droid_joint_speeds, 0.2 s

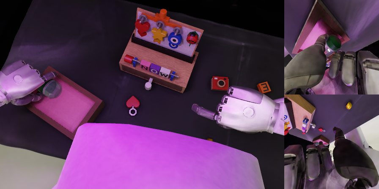R joints 129 -63 -60 119 -128 -30 18, 338 -118 188, 25 33 -91, -26 -88 -39, 64, tips -57 -58 201, -54 -135 201, -26 -77 97, -6 -78 92, 12 -86 82. L joints 115 -97 -58 109 -137 -17 0, 345 366 75, 28 5 -96, 91 -33 25, 52, tips -52 67 197, -52 134 198, -27 81 94, -5 83 90, 13 89 80. Camera 174 24 794, 27 6 -96, 21 -98 0

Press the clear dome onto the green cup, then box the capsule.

[0.00, 0.00, 0.00, 0.00, 0.00, 0.00, 0.00, 0.30, 0.000, 0.000, 0.000, 0.000, 0.000, 0.000, 0.000, 0.000, 0.000, 0.000, 0.000, 0.000, 0.000, 0.000, 0.000, -0.01, 0.05, -0.04, -0.03, 0.01, -0.05, -0.05, 0.93, 0.000, 0.000, 0.000, 0.000, 0.000, 0.000, 0.000, 0.000, 0.000, 0.000, 0.000, 0.000, 0.000, 0.000, 0.000]
